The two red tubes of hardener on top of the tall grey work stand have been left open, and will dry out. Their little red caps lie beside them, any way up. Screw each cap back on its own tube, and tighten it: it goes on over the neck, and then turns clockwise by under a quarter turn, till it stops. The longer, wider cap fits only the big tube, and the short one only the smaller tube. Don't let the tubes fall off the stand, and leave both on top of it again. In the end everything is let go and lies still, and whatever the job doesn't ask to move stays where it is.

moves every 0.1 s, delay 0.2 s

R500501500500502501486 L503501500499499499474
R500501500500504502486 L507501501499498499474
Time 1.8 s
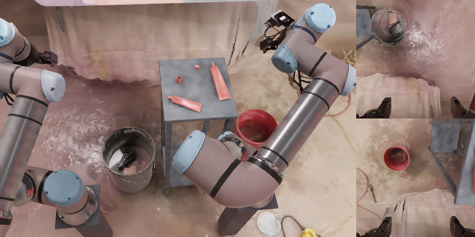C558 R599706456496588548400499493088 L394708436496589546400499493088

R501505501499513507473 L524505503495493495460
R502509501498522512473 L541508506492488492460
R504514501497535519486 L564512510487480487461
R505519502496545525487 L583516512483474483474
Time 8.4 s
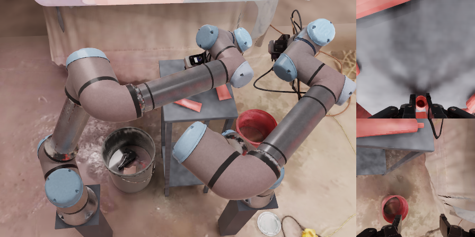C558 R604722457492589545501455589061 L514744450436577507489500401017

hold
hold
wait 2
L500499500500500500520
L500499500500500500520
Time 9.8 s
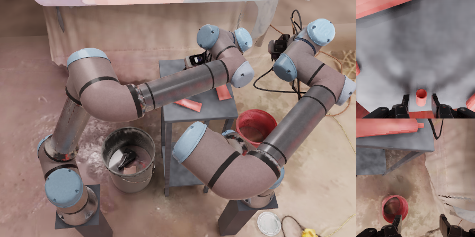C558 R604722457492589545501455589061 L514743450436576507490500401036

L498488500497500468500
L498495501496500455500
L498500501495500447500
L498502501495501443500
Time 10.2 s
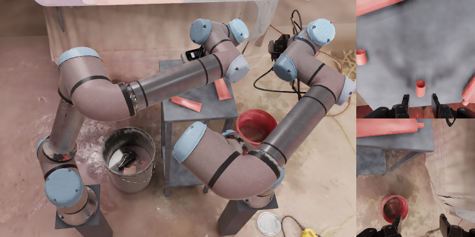C558 R604722457492589545501455589061 L514739450450586505490500400036

L499501501496501450500
L499500501498501459500
L499499501499501472500
L499499500500500483500
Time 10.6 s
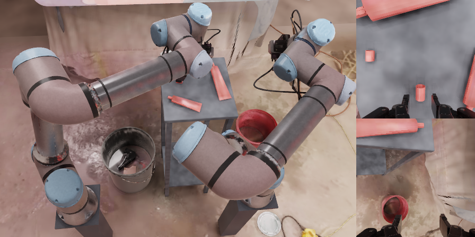C558 R604722457492589545501455589061 L513740450492600500490499401036

L499499500500500491500
L499499500500500496500
hold
hold
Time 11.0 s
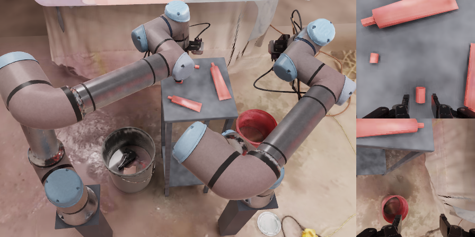C558 R604722457492589545501455589061 L513740450506600499490500401036

hold
hold
hold
hold
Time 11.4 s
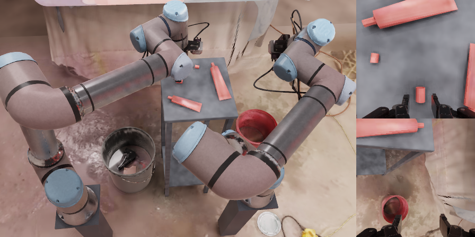C558 R604722457492589545501455589061 L513740450507600499489500401036

hold
L500504500
L500508499
L501517498
L502525498
L502523498
L502518498
L501512499500500500464
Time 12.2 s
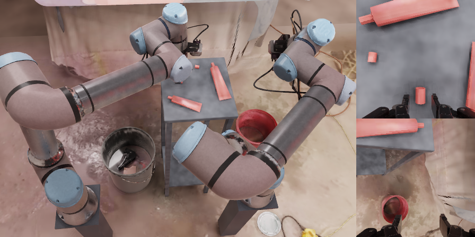C558 R604722457492589545501455589061 L513743450507600499489500401036

L501507499500500500464
R499500500 L501504500500500500464
L501502500
R491502500499506503500 L501501500500500500477
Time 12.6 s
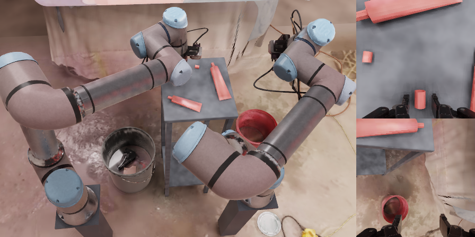C558 R604722457492589545501455589061 L513746449507600499489500401023

R483504499499511506500 L500500500500500500484
R464508498498524513500 L500495500500500500484
R447512497496535519500 L500490500500500500484
R431515497495545525500 L500474499
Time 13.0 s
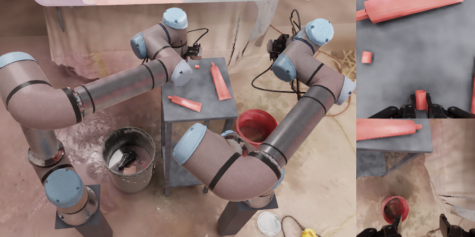C558 R601723457492589545508456589061 L513746449507600499489500401016

R419517496495552529500 L501458499501500499490
R412519495495557531500 L504448496509502494490
R408520495494560533500 L506442492516504489490
R406521494494561534500 L511438486528508482490
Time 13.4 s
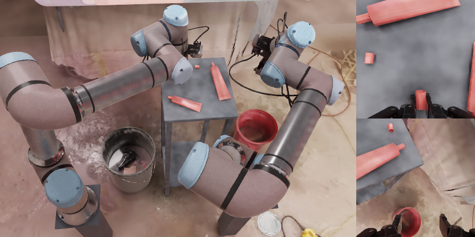C558 R585726457491589545547464580061 L514741449507600500489501401016

R404522494494563535500 L515435480538511475490
R413527494495557532500 L519432475546513470490
R422531495495551528500 L521428472552514466490
R439531495496539522500 L521427470554515464490
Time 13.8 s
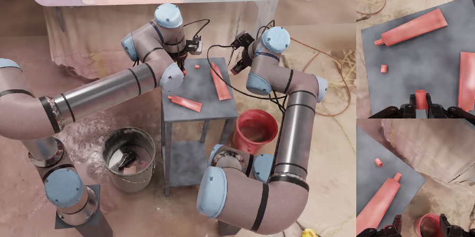C558 R568730457490588546581481555061 L517726446524594523484527405016

R456529496497528516500 L521426469555515463490
R473522497498517510500 L517433471549513467490
R486514498499509505500 L513440474543511471490
R493508499500504502500 L507456481530508479490
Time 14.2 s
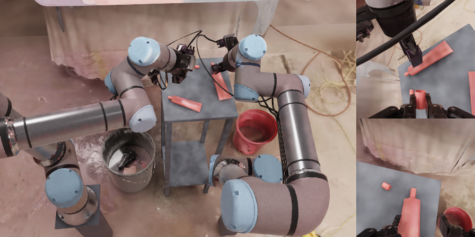C558 R554736456489588547596497528061 L524710439554565554488570429016

R497505499 L503470487520505486490
R499503499 L500482492512503492490
R499502499 L499489496506501496490
L499493498503501498490
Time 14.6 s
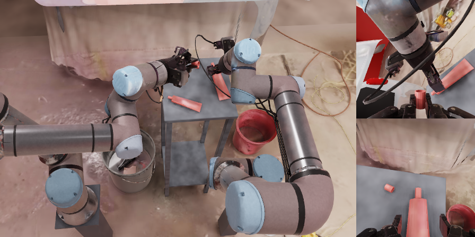C558 R552738456489587548597499524061 L526700435567540563497586449016

L499495499
L499496500
L500497500
hold
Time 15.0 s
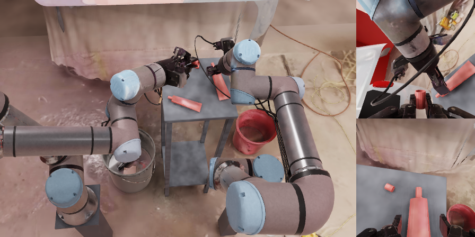C558 R552738456489587547597499524061 L526699434568537564498587451016

hold
hold
hold
hold
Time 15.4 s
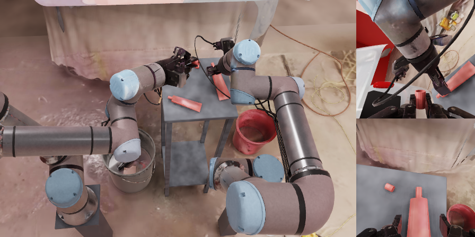C558 R552738456489587547597499524061 L526698434568537563498587451016

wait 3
R500504502
R499508503
R498516505
R497525507
R497522506
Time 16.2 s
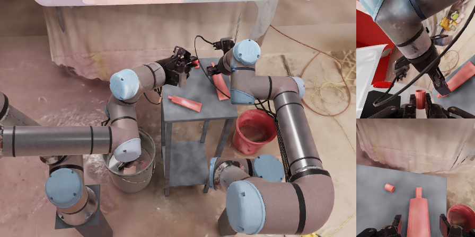C558 R552739456489587548597499524061 L526698434568537563498587451016

R498518504
R499511502499501500460
R499506501499501500460
R499504500499501500460
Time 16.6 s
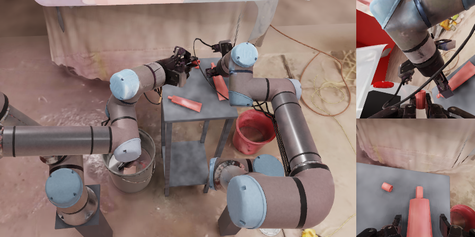C558 R552744458489587548597499524061 L526698434568537563498587451016

R499503500
R500501500500500500460
R500501500500500500462
R500496499500500500462
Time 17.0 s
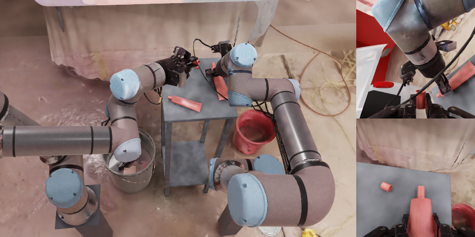C558 R551744458489587547597499523038 L526698434568537563498587451016

R500491499500500500462
R500475498
R500459498500499500490
R497446489499493496490
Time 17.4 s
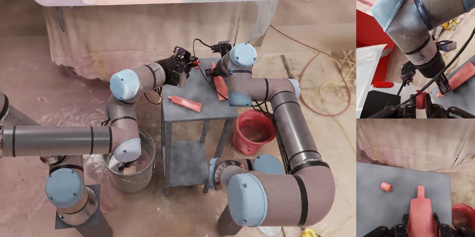C558 R551744458489588547597499523038 L526698434568537563498587451016

R495440479498487493490
R491432462496478488490
R488427448494470483490
R485422436492463479490
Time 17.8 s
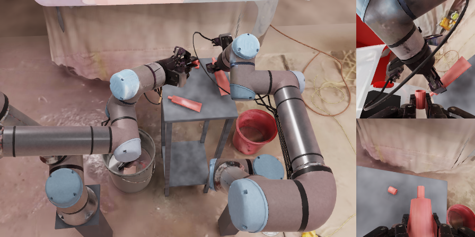C558 R551731455489589545595496530038 L526698434568537563498587451016

R484418428491459477490
R484418425491458476490
R484418425491457476490
R487429434493463479490
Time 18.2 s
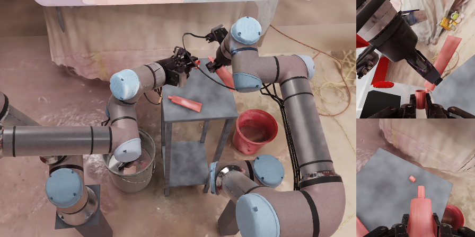C558 R546713440493593536580484558038 L526698434568537563498587451016

R489440445494468482490
R493458461496478488490
R496473475497486492490
R498484485498492496490
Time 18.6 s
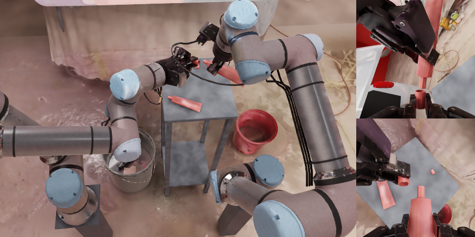C558 R543697425499596528556477580038 L526698434568537563498587451016

R499491492499496498490
R500495496
R500497498
R500498499
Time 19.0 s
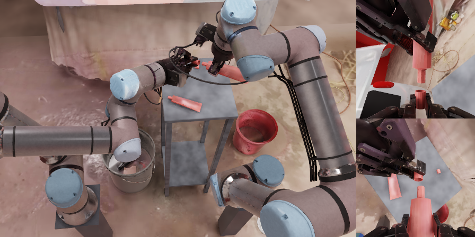C558 R542693422501596527550476583038 L526698434568537563498587451016

hold
hold
hold
hold
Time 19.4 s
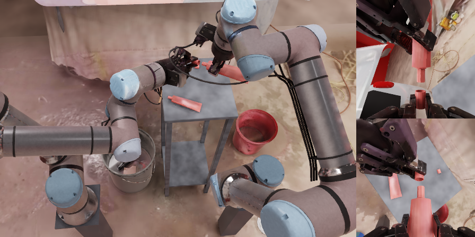C558 R542693421501596527549476584038 L526698434568537563498587451016

hold
L501501500
L503501500501501500490
L506501500
L509500499501502500490
L511499497
L512497495
L512496493
L512496492
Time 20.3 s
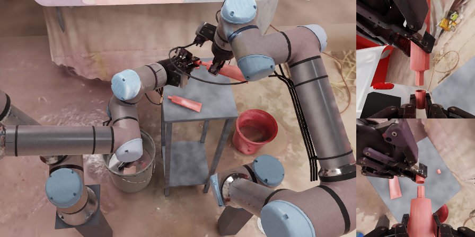C558 R542692421501596527549476584038 L528698434569537563498587451016

L512496492
L513496492
L510497493
L508498495
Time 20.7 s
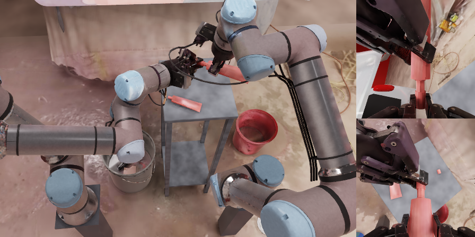C558 R542693421501596527549476584038 L530697432569536563498588452016

L505499497
L503500499
hold
hold
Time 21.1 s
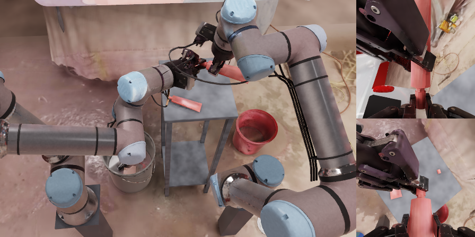C558 R542693421501596527549476584038 L532697430569536563498588452016

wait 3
R500500500499500501490 L500500500
R499500500495502503490 L501499499502499498490
R499500500492503506490 L501499499503499498490
R498499500486505510490 L502498499505498496490
R497499500481507513490 L502499499507498495490
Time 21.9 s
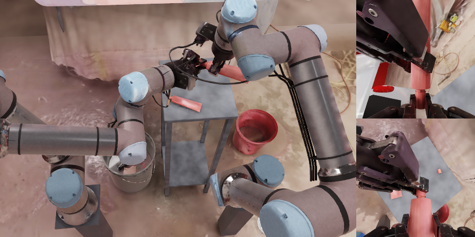C558 R542693421500597525550479584038 L533697430569536563498588452016

R497499500477508516490 L502499499508497494490
R496499500475509518490 L502499499509497493490
R496499499474510519490 L501499498510497493490
R496499499473510520490 L501499498510497493490
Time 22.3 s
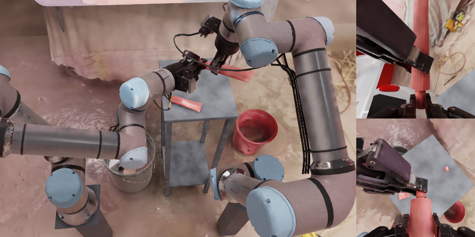C558 R542693422490599509557498582038 L533697431569529567503590457016

R496498499473510520490 L501499498510497493490
R496498499473510521490 L501499498510497493490
R496497500473510521490 L501499499510497493490
R496497500473511521490 L501499498510497493490
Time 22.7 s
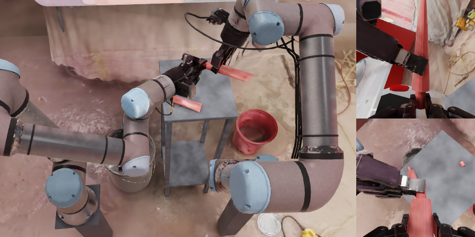C558 R542693421475596489562525575038 L533696430568519571510593465016

R496497500473511520490 L501499498510497493490
R497497500473511520490 L501500498510497493490
R497497500473511520490 L501500498510497493490
R498496500473511520490 L501500498510497493490
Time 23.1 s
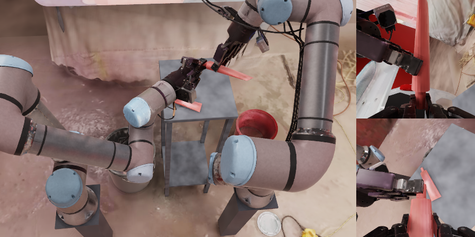C558 R541693421457586471561551561038 L533696431566509574516595474016

R498496501473511520490 L501500498510497493490
R498496501473511520490 L501500498510497493490
R498497501473510520490 L501501498510497493490
R498498501473510520490 L501501498510497493490
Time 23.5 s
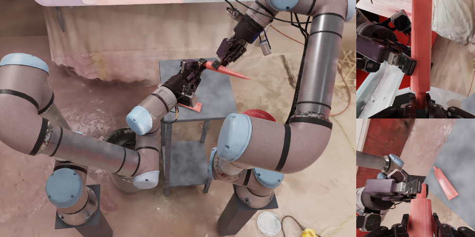C558 R541692421441569458555572541038 L533696431564499576523596482016

R498498501472510520490 L501500499510497493490
R500500500500500500490 L500500500500500500490
R500500500500500500490 L500500500500500500490
R501500500505498497490 L499500500
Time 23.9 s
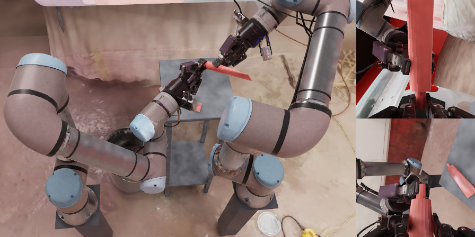C558 R541692421428549450545587520038 L533696430562489578529595490017

R502499499503499498490 L498499500
R502499499 L497499501
R502500499 L497499501
R502500499 L497499501
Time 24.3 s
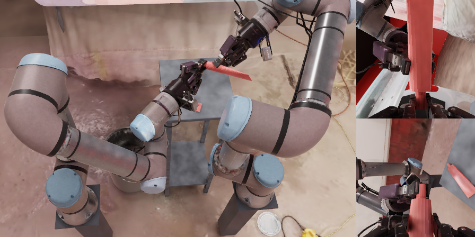C558 R541692421430553451547585524038 L533696430563491578528595489017

L497499502
R501500499496501502490 L497499502502499499490
R501500499492503505490 L496499502503498498490
R501499499483506511490 L496499502506497495490
R501499499476509517490 L496500503509496493490
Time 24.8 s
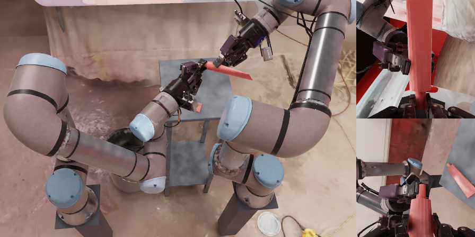C558 R541692421429551451546586523038 L533696430563491577528595489017

R501499499475509518490 L495500503509496493490
R500499499476508517490 L495500503509496493490
R500499499482506512490 L495500503506497495490
R500499499488503508490 L496500503504497497490
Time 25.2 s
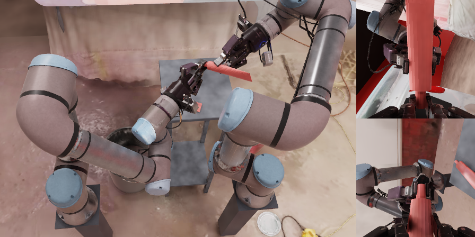C558 R542692421420532449535593504038 L533696430561482578533594496017

R501499499493502504490 L496500503502498498490
R501499499496501502490 L496500503
L497500502
L497500502
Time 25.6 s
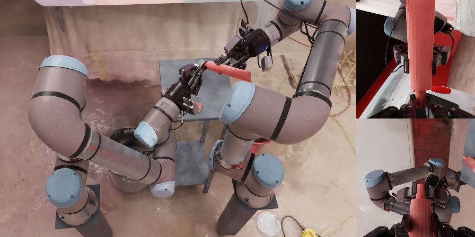C558 R542692421417522449529595494038 L533696430559478578535594500016

L497500502
L497500502
L496500502
L496500502500499500520
L496500502500499500520
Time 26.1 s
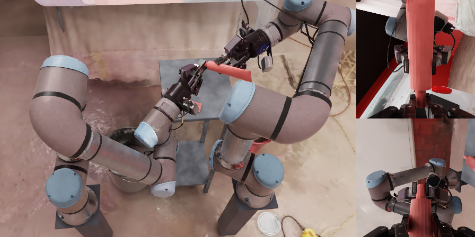C558 R542692421416522450529595493038 L533696430559478578535594500016

L496500502500499500520
L496500502500499500520
L492501494500500500514
L488503487
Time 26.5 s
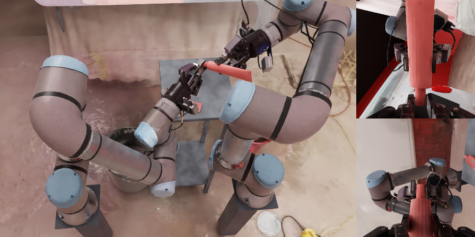C558 R542692421416522449529595493038 L532696431558478578535594500036

L479508489496499502500
R500501500501499500490 L472512493493499504500
R498507503506498498490 L463518518486498509500
R496513507512497496490 L458523541479497514500
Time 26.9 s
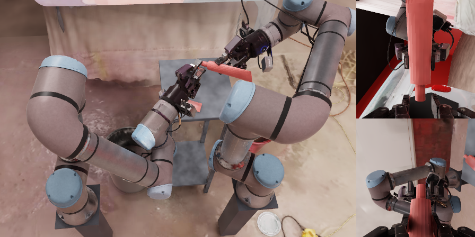C558 R542692421417522449529595493038 L529697429558480579534594499036

R491527515525493492490 L452528563473496518500
R487539522537491489490 L447533579468495522500
R483550530549488485490 L443537587465494523500
R480557535557486483490 L440539592463493524500
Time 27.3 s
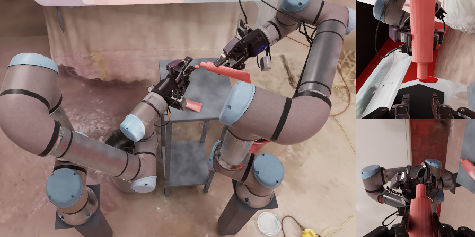C558 R541696423420532450533594506038 L520702439558500581522596484036

R479562539561484482490 L438539594461493525500
R478563542564483481490 L436538594461493525500
R477563543565483481490 L438535589463493523500
R477563543565483481490 L441532585465494522500
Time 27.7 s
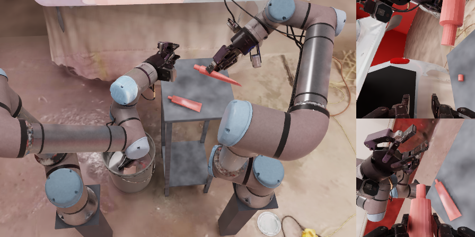C558 R536711431433564463543574552038 L508711462549536579503590456036

R478560541562484482490 L452526568471495517500
R479558539559485483490 L462520553477496513500
R483554531547488487490 L475513534485498509500
R486550523536491490490 L485508520491499505500
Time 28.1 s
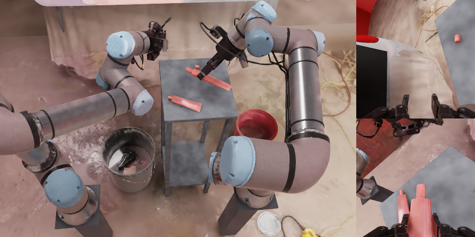C558 R531727441449586496542529586038 L495718481537564567491574434036

R491543514523495494490 L492504511495499503500
R494537508514497496490 L496502506
R497526504507499498490 L498500503
R498518502504499499490
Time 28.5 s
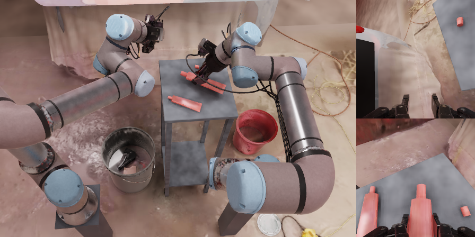C558 R528739447456588517537500593038 L492720486533571563489569428036

R499510501
R499505500
R500502500
hold
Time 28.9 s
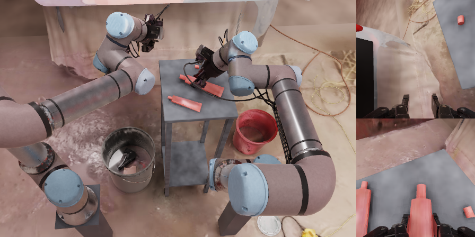C558 R528743447457588519536497593038 L491720487532571562489568428036

hold
hold
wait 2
R500499500500500500520 L504503498498500501500
R500499500500500500520 L509505496496500503500
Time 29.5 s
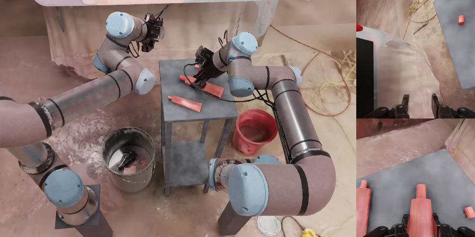C558 R528744447457588520536497593038 L491720487532571562489568428036

R500499500500500500520 L519510492491499506500
R500499500500500500520 L528514488487498509500
R500491501500500500514 L526513489488498509500
R500482501 L521510491490499507500
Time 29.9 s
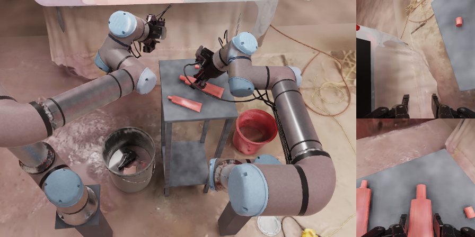C558 R528744447457588520536497593058 L494722485530575559487565425036

R499469497499500499500 L513506494494499505500
R497459493499500498500 L508503497496500503500
R492465475496499494500 L504502499
R486473458493498489500 L502501500
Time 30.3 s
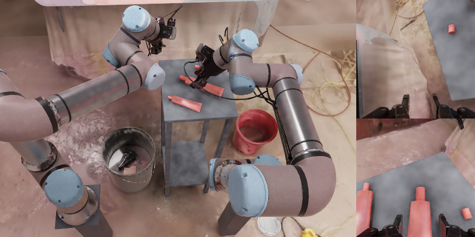C558 R528739447457588519536497593058 L499724483525581553485558420036

R481488441490497485500
R477500430488496482500
R480511437490496484500
R483519447492497486500
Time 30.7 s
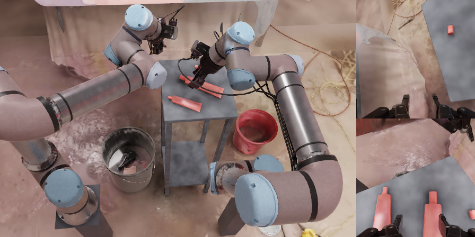C558 R524733437465593513534500594058 L499724483524581553484557419036

R489519465495498491500
R494517478497499494500
R497513488498499497500
R499508494
